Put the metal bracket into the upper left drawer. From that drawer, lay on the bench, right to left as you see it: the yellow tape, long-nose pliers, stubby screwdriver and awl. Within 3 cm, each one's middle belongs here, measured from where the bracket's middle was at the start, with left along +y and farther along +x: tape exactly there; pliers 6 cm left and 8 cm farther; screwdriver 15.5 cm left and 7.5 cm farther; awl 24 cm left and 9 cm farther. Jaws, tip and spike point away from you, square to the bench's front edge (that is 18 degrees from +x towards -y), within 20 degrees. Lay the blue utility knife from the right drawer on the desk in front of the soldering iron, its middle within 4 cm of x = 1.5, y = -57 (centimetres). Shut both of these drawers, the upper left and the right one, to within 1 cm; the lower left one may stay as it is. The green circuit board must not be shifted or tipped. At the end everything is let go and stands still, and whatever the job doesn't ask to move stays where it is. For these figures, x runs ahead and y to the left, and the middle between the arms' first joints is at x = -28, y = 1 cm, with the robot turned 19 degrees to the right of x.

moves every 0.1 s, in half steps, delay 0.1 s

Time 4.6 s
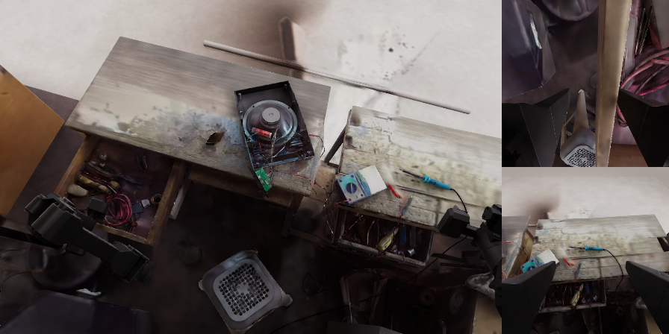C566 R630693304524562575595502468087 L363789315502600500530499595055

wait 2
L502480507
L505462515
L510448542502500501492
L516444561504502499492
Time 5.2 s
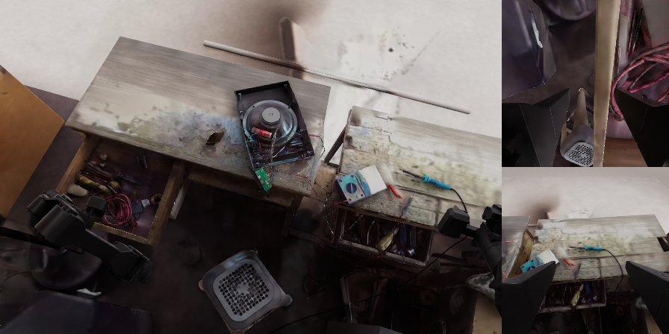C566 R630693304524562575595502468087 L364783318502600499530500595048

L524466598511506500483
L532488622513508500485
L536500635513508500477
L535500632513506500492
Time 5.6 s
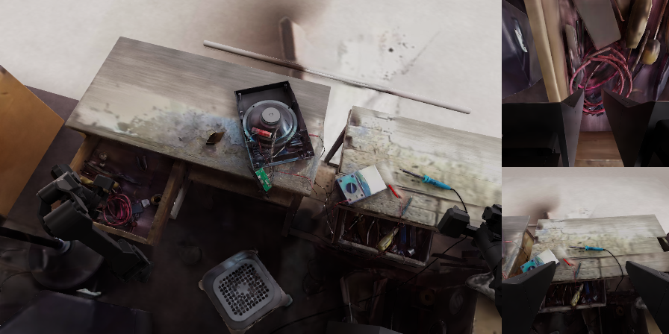C566 R630693304524562575595502468087 L370779340502600505534494594023

L529502607511506500485
L522500585508506501500
L509500544504502499495
L503498516502500501505
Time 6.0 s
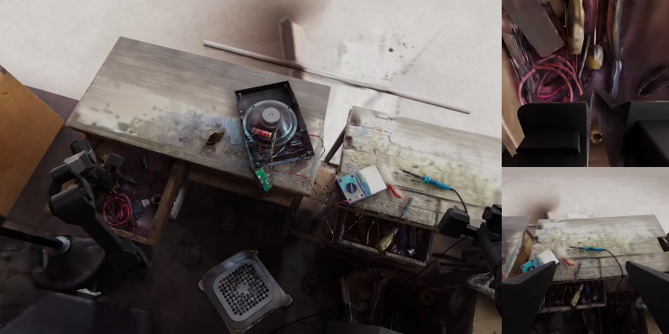C566 R630693304524562575595502468087 L375779357502599511538489592007

hold
hold
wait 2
L502524507
L507552511
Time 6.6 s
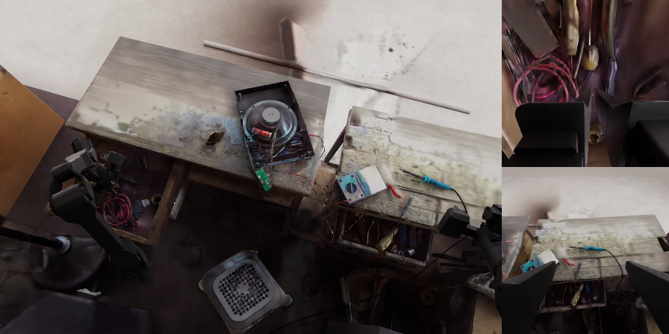C566 R630693304524562575595502468087 L375781357502599511538489592004

L506556507
L505544504
L502534505
L499530504
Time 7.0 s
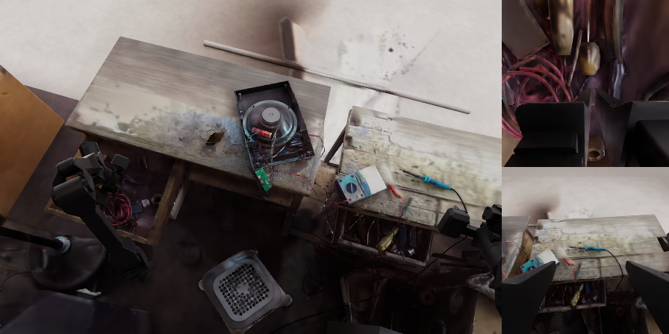C566 R630693304524562575595502468087 L376791359502599511538489592004

L501530504
L499530502
L500518500
L501506498
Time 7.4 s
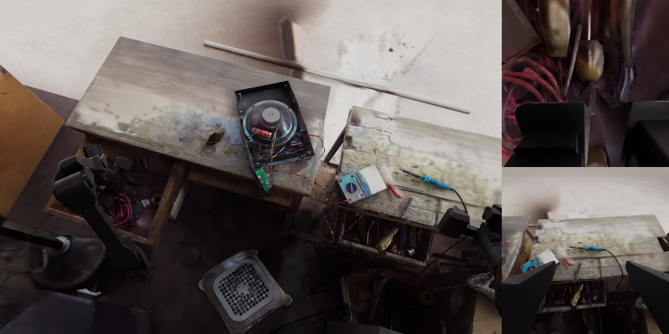C566 R630693304524562575595502468087 L376795359502599511538489592004

L499500502500500500510
L499502502500500500510
L499500504500500500513
L499500502500500500508
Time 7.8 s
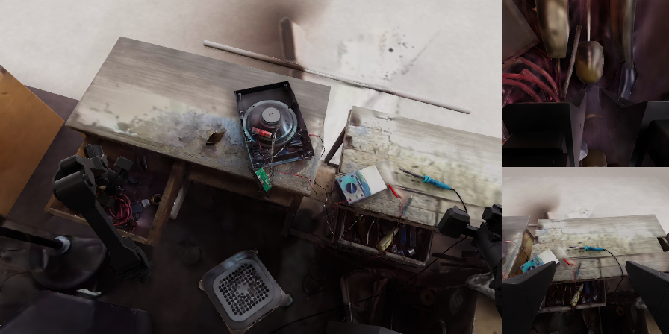C566 R630693304524562575595502468087 L376795359502599511538489592018

L499500502500500500514
L500502500500500500508
L500500500500500500505
hold
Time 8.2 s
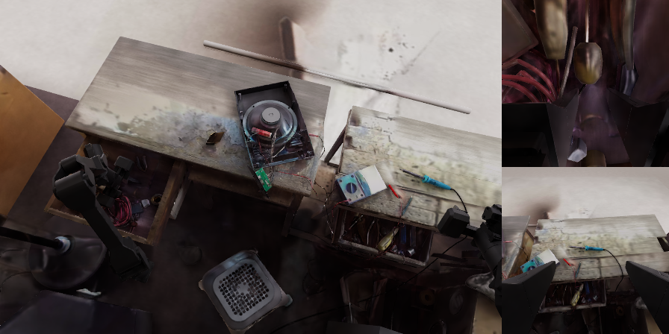C566 R630693304524562575595502468087 L375795360502599511538489592034

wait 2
L489502500
L479500505
L472500507
L472500507
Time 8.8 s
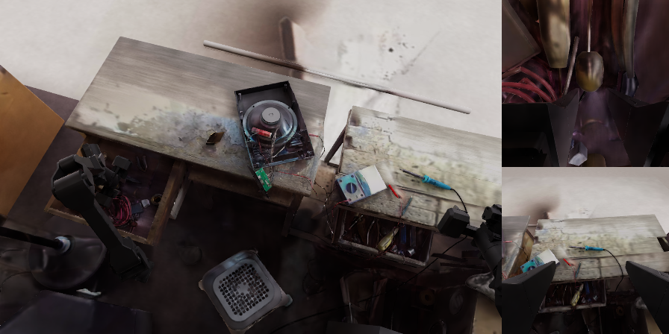C566 R630693304524562575595502468087 L371795361501599511538489592033

L475500506
L476500506
L484500503
L496500501
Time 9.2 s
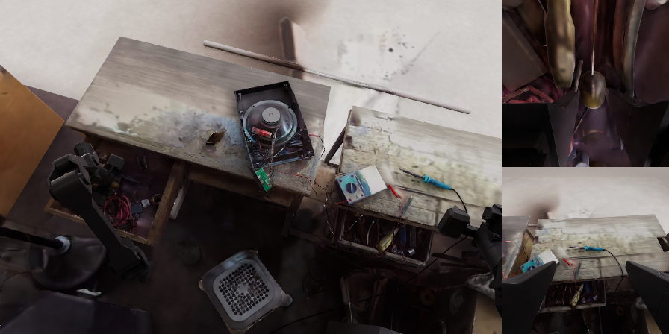C566 R630693304524562575595502468087 L367795361501599511537489592033

L500500500501500498467
L502500501500500500467
L503502499498500499476
L501502498498500499477
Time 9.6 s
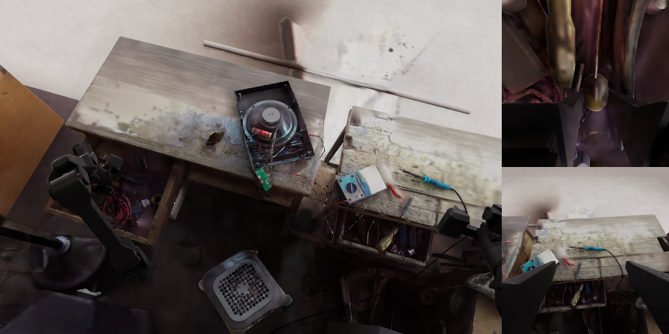C566 R630693304524562575595502468087 L367795361502599511538489592024

L499500502501500498477
hold
L502484501
L500468500
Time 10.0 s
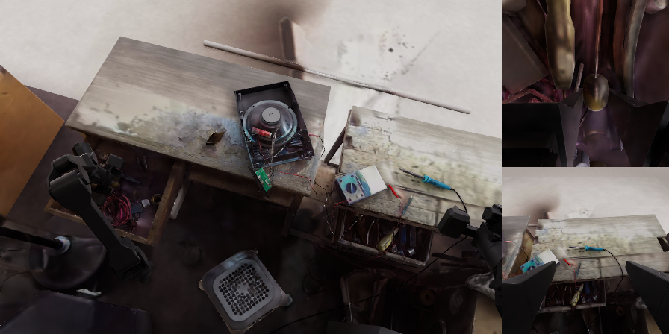C566 R630693304524562575595502468087 L367795361502599511537489592024

L499450502
L499442502
L499442502
L498448499
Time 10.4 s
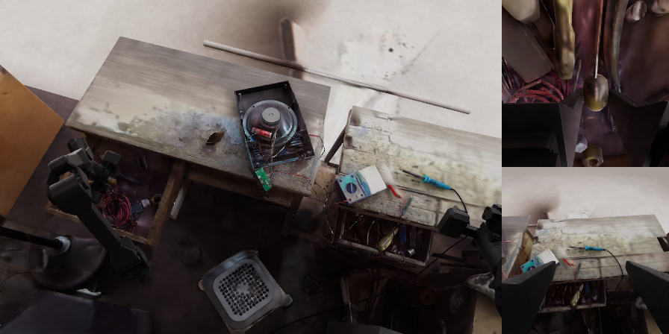C566 R630693304524562575595502468087 L367785361502599511538489592024

L499470502
L500488500
hold
hold
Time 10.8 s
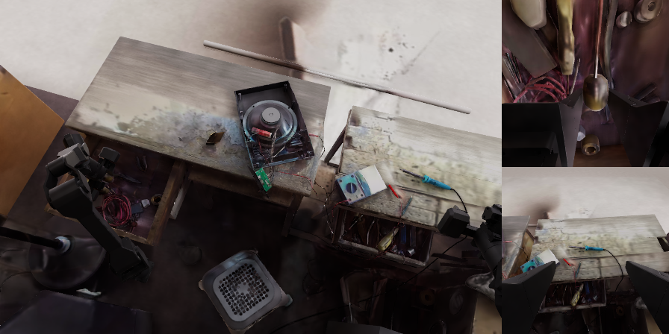C566 R630693304524562575595502468087 L367781361502599511538489592024

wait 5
L504470506497510503490
L510438512492522505490
L521406523489538507490
L532392529486550508490
L560408545489564507490
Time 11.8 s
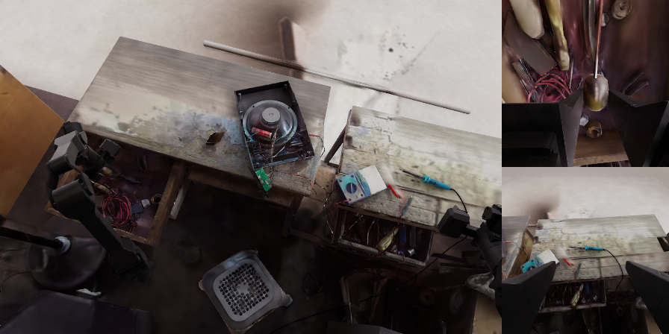C566 R630693304524562575595502468087 L371764365501600504558496581024

L583432558492574505490
L599462566497576503490
L605480568500576500490
L607490569498576499490
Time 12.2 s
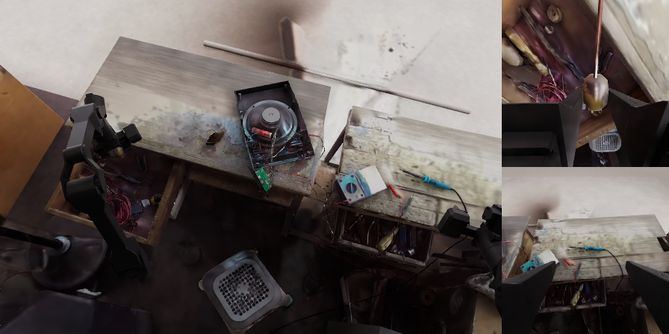C566 R630693304524562575595502468087 L390755378499600501591500542024

L608488571500576500490
L608486571500576500490
L608488571500576500490
L589512560500558500490
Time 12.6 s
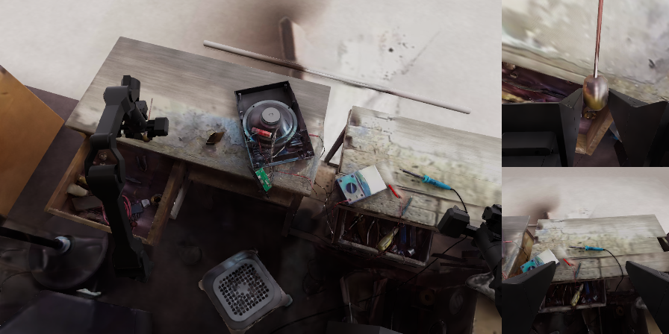C566 R630693304524562575595502468087 L411753392501600501599500490024

L566538547500540500490
L537552528500518500490
L516546514500506500490
L504536506
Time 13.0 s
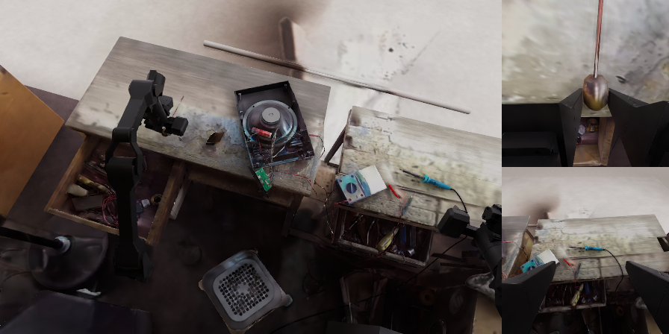C566 R630693304524562575595502468087 L420761398501600501596499471024

L501530503
L500516500
L500506500
hold
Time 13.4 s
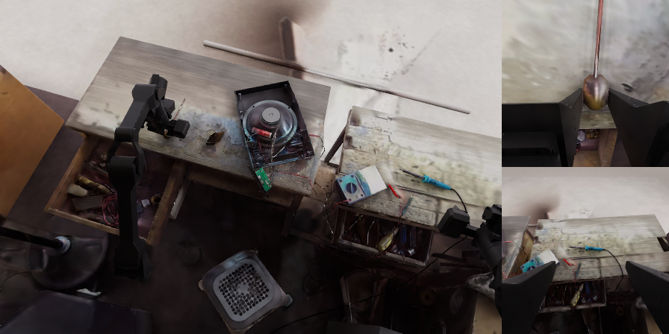C566 R630693304524562575595502468087 L420765398501600500596499472024

hold
L500502500500500500523
L500502500500500500523
L500502500500500500521
hold
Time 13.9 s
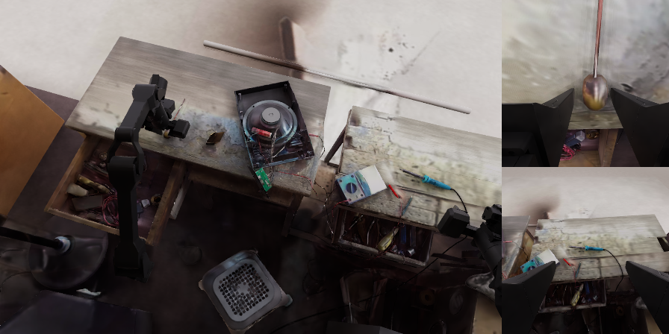C566 R630693304524562575595502468087 L420765398501600500596499472046

hold
hold
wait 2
L498470495500502500500
L493440491500504500500
